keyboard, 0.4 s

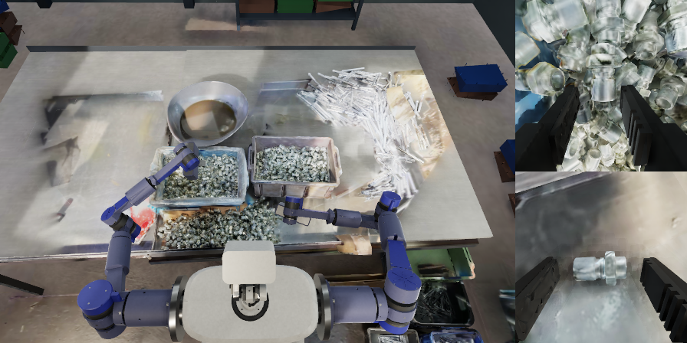R 188 1313 589, 21 83 52, 93 1 -38, 51. L -276 1232 772, 3 95 31, 2 31 -95, 26. Camera 1334, 1 85 52, 100 -1 0

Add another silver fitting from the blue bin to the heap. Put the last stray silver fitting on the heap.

R> d1 f1 x51 L> d1 r2 w3 i1 x26
